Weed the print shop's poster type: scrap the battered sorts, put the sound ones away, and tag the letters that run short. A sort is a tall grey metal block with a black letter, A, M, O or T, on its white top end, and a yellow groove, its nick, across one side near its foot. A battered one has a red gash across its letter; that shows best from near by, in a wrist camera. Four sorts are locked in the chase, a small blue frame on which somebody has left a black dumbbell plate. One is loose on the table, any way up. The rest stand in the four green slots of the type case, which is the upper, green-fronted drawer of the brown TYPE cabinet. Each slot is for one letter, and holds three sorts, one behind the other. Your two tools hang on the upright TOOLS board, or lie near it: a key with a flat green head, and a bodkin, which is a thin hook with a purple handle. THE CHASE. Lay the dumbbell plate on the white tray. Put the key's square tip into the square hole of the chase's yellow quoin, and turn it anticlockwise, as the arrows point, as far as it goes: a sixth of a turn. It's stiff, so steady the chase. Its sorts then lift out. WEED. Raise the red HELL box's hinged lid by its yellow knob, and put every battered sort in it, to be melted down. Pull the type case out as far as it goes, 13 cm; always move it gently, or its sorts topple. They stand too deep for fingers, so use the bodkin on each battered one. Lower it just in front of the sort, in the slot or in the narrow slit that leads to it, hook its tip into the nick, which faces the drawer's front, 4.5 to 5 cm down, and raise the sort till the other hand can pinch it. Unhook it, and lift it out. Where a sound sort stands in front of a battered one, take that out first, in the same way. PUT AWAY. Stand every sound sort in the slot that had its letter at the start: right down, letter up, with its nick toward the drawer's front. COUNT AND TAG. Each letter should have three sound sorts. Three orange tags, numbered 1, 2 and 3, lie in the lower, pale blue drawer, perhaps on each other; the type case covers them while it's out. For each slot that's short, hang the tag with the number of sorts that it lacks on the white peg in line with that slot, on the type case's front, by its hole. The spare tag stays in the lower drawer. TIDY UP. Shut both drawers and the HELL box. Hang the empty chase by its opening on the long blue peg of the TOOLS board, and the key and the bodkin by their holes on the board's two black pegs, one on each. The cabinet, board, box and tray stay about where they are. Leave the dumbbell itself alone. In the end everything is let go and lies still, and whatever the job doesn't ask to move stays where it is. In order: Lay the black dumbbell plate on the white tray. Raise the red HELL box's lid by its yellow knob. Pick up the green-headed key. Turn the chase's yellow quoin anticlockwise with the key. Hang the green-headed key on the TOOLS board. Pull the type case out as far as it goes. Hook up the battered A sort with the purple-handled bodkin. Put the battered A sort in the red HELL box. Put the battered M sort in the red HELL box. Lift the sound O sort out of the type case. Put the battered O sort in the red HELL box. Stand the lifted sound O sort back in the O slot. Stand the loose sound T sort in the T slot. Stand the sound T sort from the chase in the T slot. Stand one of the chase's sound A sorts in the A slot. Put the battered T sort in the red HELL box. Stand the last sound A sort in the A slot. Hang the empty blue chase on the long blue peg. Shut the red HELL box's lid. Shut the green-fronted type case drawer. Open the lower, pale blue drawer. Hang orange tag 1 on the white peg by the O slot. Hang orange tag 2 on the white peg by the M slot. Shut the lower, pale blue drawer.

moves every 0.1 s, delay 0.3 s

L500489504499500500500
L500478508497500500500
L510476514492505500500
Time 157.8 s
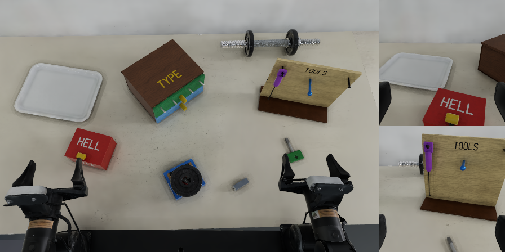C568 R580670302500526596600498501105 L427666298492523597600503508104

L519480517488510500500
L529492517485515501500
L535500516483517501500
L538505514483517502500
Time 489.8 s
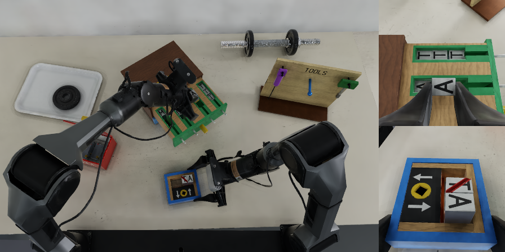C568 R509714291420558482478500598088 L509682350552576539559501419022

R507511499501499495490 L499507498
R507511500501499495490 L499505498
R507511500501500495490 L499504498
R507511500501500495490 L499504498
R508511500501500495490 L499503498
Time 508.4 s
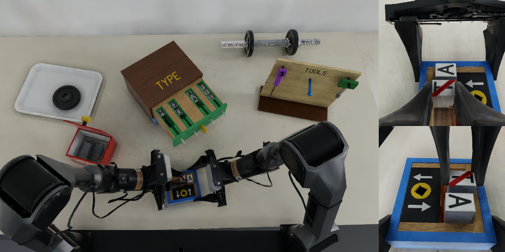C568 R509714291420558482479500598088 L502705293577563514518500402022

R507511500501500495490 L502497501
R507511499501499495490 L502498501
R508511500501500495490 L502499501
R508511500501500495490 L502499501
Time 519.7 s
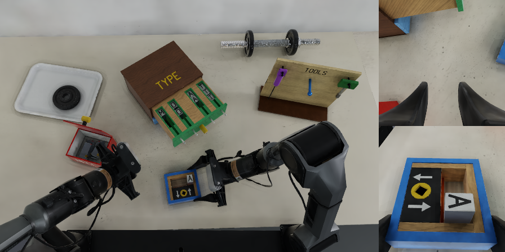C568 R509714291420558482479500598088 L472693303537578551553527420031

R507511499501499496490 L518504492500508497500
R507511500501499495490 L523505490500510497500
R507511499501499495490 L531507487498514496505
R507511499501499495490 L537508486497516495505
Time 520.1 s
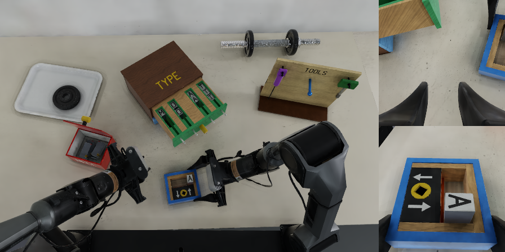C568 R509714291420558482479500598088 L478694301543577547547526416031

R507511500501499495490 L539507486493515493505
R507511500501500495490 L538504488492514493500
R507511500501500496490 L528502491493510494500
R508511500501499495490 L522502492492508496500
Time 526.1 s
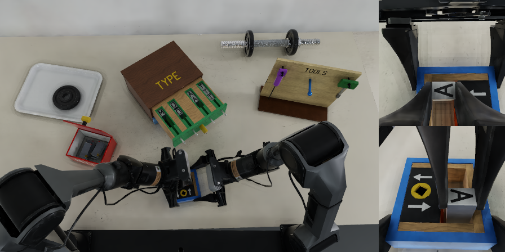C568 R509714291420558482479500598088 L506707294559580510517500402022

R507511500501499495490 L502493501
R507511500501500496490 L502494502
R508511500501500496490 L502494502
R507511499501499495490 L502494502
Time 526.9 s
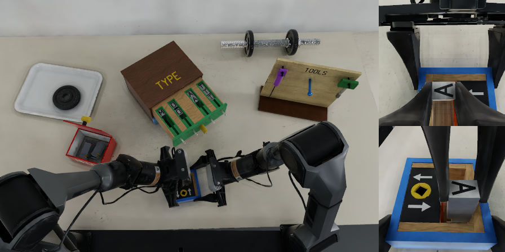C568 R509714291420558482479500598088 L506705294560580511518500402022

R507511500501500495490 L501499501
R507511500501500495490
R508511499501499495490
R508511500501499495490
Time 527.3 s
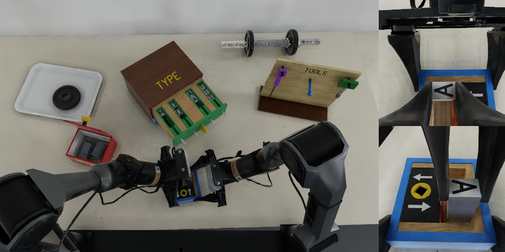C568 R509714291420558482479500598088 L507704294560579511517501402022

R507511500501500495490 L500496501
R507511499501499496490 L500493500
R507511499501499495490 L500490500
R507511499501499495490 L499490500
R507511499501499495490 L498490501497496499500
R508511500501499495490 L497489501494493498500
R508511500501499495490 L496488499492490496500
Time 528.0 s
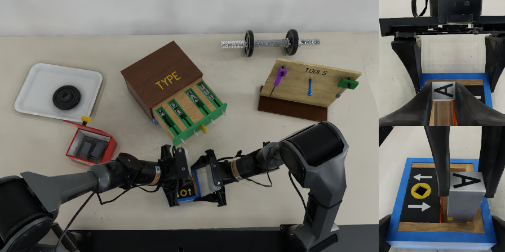C568 R509714291420558482479500598088 L507701294561579512518501402022

R507511499501499495490 L497486498491488494500
R507511500501500496490 L498488496491490494500
R507511500501500496490 L497492494491492495500
R507511499501499495490 L496498494493495497500
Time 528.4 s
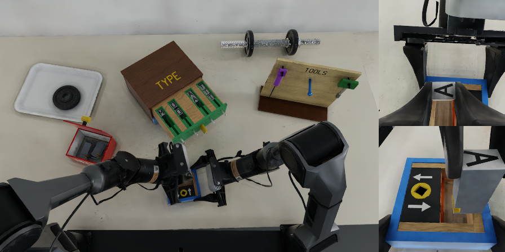C568 R509714291420558482479500598088 L507695296563576515528496404022

R507511499501499495490 L496502494495497499500
R507511499501499495490 L497504495496498500500
R507511499501499495490 L497504495496499500500
R507511500501499495490 L497504495496499500500
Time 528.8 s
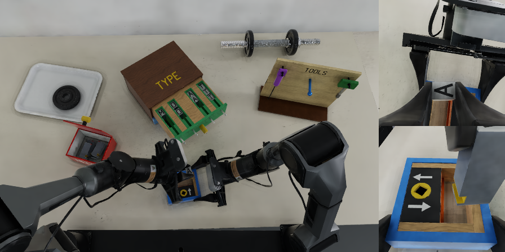C568 R509714291420558482479500598088 L507692296565574515532491406022

R508511500501499495490 L497504495497499500500
R508511500501500495490 L498504496
R507511500501500495490 L499502497
R507511499501499495490
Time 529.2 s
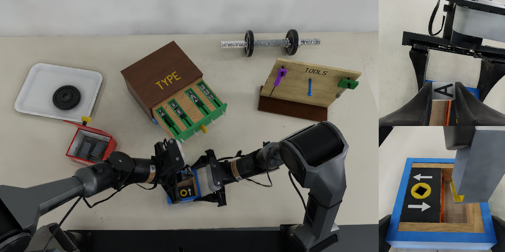C568 R509714291420558482479500598088 L507693295565574515533489406022

R507511499501499495490
R508511500501499495490
R508511500501499495490
R507511499501499495490
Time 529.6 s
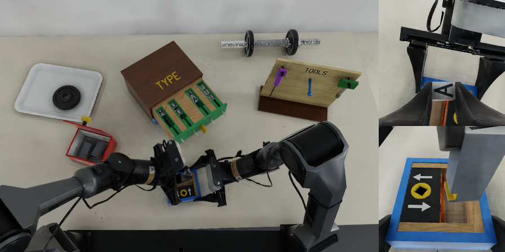C568 R509714291420558482479500598088 L506693294565574514534488407022

R504508499501499497490 L497496503504498498490
R502506499501499498490 L495492506509496496490
R501504500501499499490 L491488511514494497490
R499502500500499500490 L489486516517492499490
R499502500 L488485517517492501490
R500502500 L487485517516492503490
R500502500500500500517 L485483518512491504490
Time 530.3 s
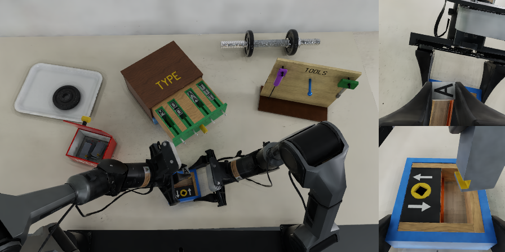C568 R509714291420558482479500598088 L504690297567569527539498408022

R500503500500500500517 L482482520509491505490
R499501500500499501511 L484483519505491505490
R496494500500500503500 L488482519504492505490
R496495499 L491482520503492505490
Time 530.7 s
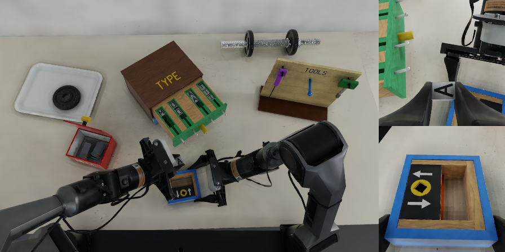C568 R510716291422561483478500598103 L498684303560567544549513414022

R497495499 L492483521502492505490
R491495498500500501500 L494485520500492504490
R484496496500500499500 L496487519498493504490
R479496496500501497500 L498489518496496502490
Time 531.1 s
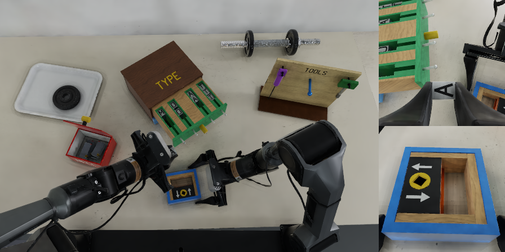C568 R510716291422560483478500598103 L495680308553568550555518418022

R477496498501502496500 L500491516494497501490
R479497499501503495500 L503495516492499499490
R481497500501503495500 L505496516491499498490
R488497502501503497500 L511497525492500498490
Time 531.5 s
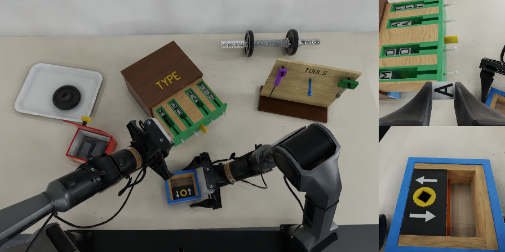C568 R504716289424562482477501597103 L494675314548571551560516422022

R495497503 L517497532493499498490
R499497503 L516498530495499499490
R499497503 L519500531496500498490
R500497503 L522503532497501497490
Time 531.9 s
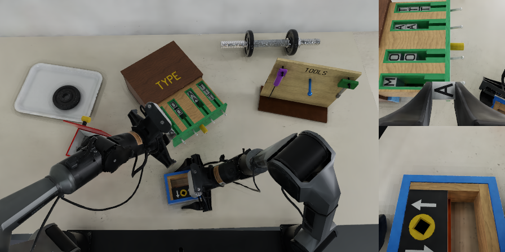C568 R500716288426565483478501598103 L496674322550574546562507422022

R500497503 L525504534497502496490
R500497502 L527503534498503495490
R499497501 L526503533499503494490
L523502529499503495490
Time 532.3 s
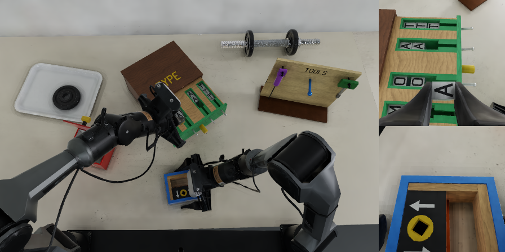C568 R500716288426566484479500598103 L503674334553573543563501422022

L515502519499502496490
L513503515500502497490
L512503513500502497490
L512503514500503497490
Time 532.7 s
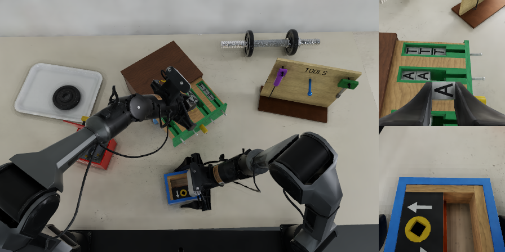C568 R500715288426566485480500598103 L510675343557570542562497421022

L509502511500502498490
L506505507
L504507503
L503509501
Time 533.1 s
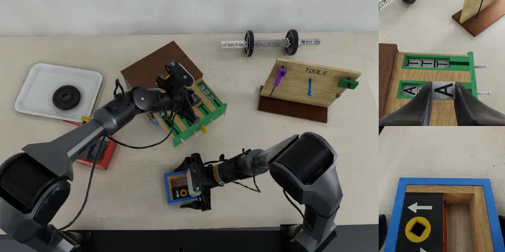C568 R500715288426566485480500598103 L512676347560568542561496421022

L502509502
L501510502
L501512501
L500510501
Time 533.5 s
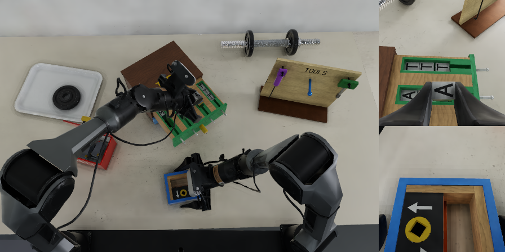C568 R500715288426566485480500598103 L513678347561568541560495420022

L500507501
L500505500
L500504500
L500504500
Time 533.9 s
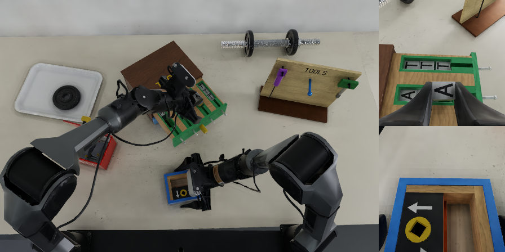C568 R500715288426566485480500598103 L513680347561568541560495420022

L501503500
L501503501
L500502500
hold
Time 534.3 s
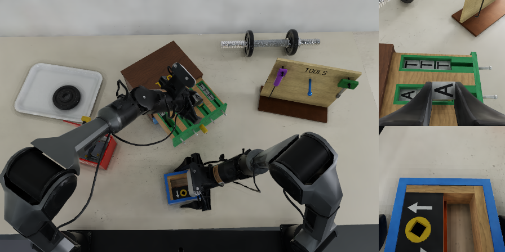C568 R500715288426566485480500598103 L513680347561568541560495420022

hold
hold
R500500500500500500472 L501500498
R500500500500500500472 L502501495500502500490
R500500500500500500485 L502503495
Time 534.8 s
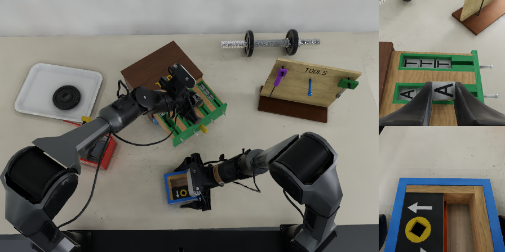C568 R500715288426566485480500598103 L513681347561568541560495420022

R500501500500500500489 L501504496
R500501500500500500489 L500505497
R500500500500500500489 L500507497
L500508498
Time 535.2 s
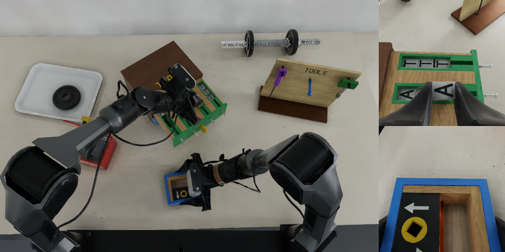C568 R500715289426566485480500598088 L513681347561568541559496419022

L500509498
R500494500 L500508498
R501487500 L500506497
R500488499 L500504497
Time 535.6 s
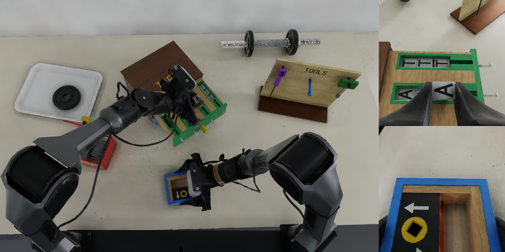C568 R500715289426566485480500598088 L513682347561568541559496419022

R500486498 L500504497
R500486498 L500504497
R500485498 L500504497
R500486498 L500504497
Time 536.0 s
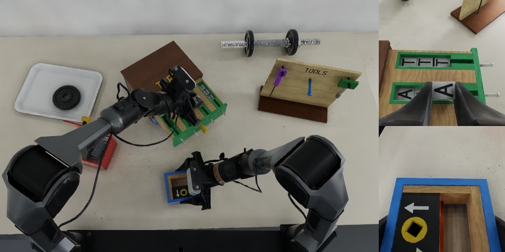C568 R500713289426566486482500598088 L513683347561568541559496419022

R499488498 L500504497
R499489499 L500503498
R499488500 L500503498
R499488500 L500503498
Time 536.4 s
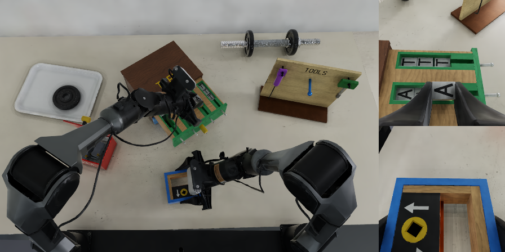C568 R500709289427566486481501598088 L513683347561567541559495419022

R498491500 L500503498
R498493501 L500503498
R498495502 L500503498
R497495502 L500502498
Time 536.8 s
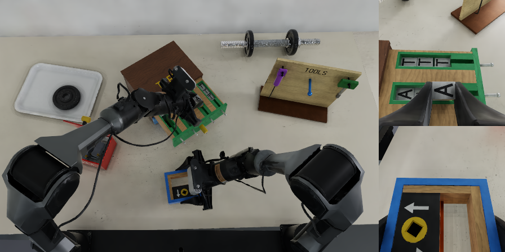C568 R500707288427566485481501598088 L513683347561567541559496419022

R497495502 L500502498
R498495502 L500502498
R498496501 L500502498
R499497500 L499502499
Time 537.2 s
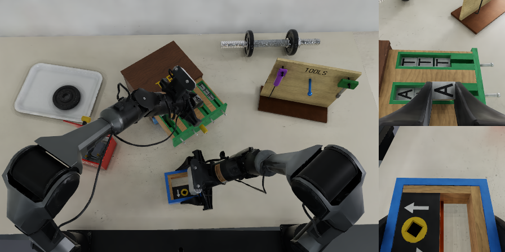C568 R500707288427566485481501598088 L513683347561567541559496419022

R499498500
hold
hold
hold
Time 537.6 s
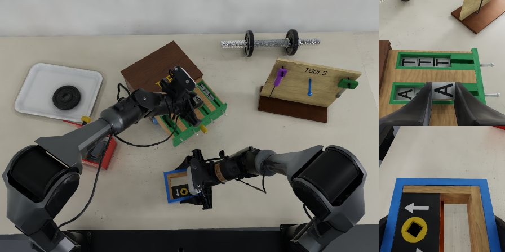C568 R500706289426566485480500598088 L513683347561567541559496419022

hold
R509497505503500501490 L500502501499499503490
R519495511507501501490 L501502502499499505490
R530494516512502501490 L502502503498499505490
R537495516514502500490 L502503503498499505490
R537496514514502499490 L502503503498500505490
R537495515515502499490 L502504503497500505490
R539495515515502499490 L502505504497499506490
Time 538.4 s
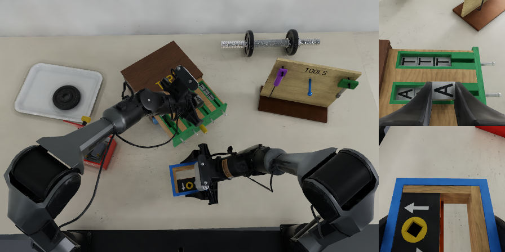C568 R507703295425566495483488598088 L514683347557571541560498420022

R534496512514502498490 L502504503498499505490
R534496512514503497490 L502503503498499505490
R536496513515503497490 L502502503498500504490
R532497511513503497490 L502500503498500503490
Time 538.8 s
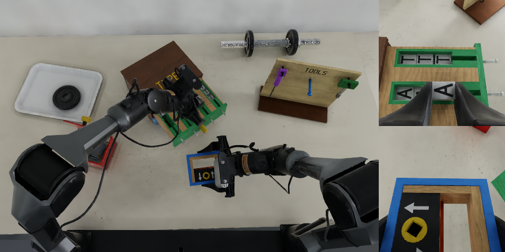C568 R520700303425565511487469594088 L514685347552576539560500420022

R532497511514503496490 L502497503
R534496512515503495490 L502495503
R528497509512503495490 L501494503
R529497510513503494490 L501494503
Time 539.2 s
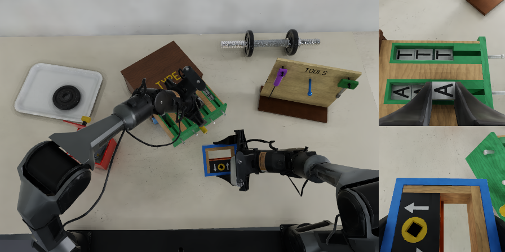C568 R531697309428564526490453588088 L514688347549579537560501420022

R533496512514503493490 L501494503
R528498509511503494490 L502494503
R528497510512502493490 L502494502
R531496511513503492490 L501494502
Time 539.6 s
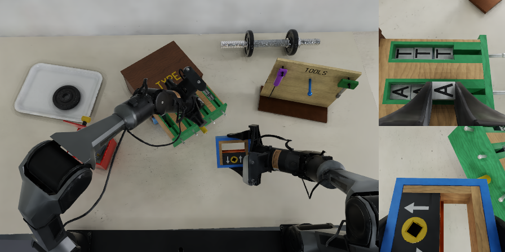C568 R541694316433563539489439579088 L514688347549579537560501420022

R526497509511502493490 L501493502
R527497510511501491490 L501493502
R531496512512501490490 L501494502
R526497510510501491490 L501494503
